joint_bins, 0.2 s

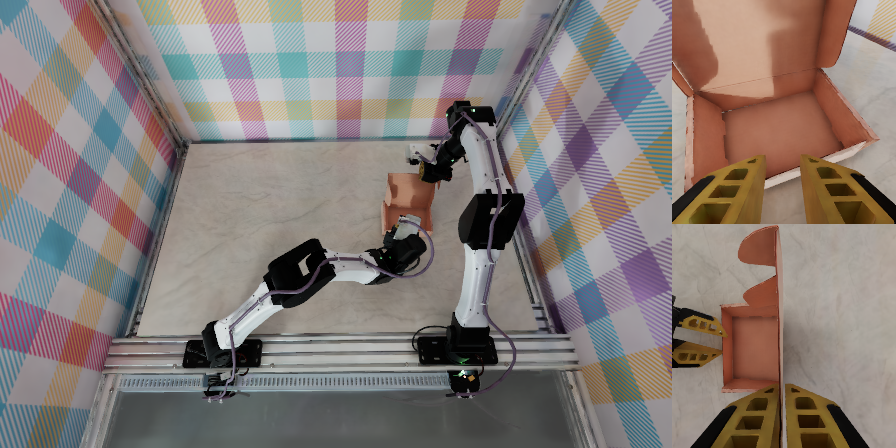R joints -1 128 133 -90 -23 -88, 443 -245 179, 6 40 -92, 100 -5 4, 1. L joints -66 140 93 15 -40 -21, 343 -206 50, 85 -33 -41, -37 -93 -1, 24. Camera -162 0 963, 50 0 -86, -1 -100 -1

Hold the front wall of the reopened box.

128 138 145 119 128 129 0 128 128 128 128 128 128 68
